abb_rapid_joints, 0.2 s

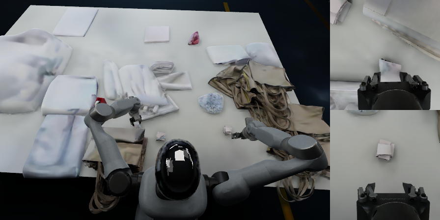R joints 82 35 -160 103 124 -29 4, 413 -483 142, 25 -1 -97, 0 -100 1, 68. L joints 149 58 -68 -71 -1 -26 45, 549 275 33, 0 2 -100, -44 90 2, 46. Camera -155 41 1343, 55 1 -84, 3 -100 2
T_ROB_R: MoveAbsJ [82.2,34.6,-160.1,102.8,124.1,-29.5,4.4], vmax, fine, tool0;
T_ROB_R: g_MoveTo 67.8;
T_ROB_L: MoveAbsJ [149.5,57.6,-68.0,-70.6,-1.4,-26.4,44.7], vmax, fine, tool0;
T_ROB_L: g_MoveTo 45.6;

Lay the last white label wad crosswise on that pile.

T_ROB_R: g_MoveTo 68.9;
T_ROB_L: MoveAbsJ [147.5,56.8,-68.0,-72.4,-2.0,-26.5,45.9], vmax, fine, tool0;
T_ROB_L: g_MoveTo 39.8;
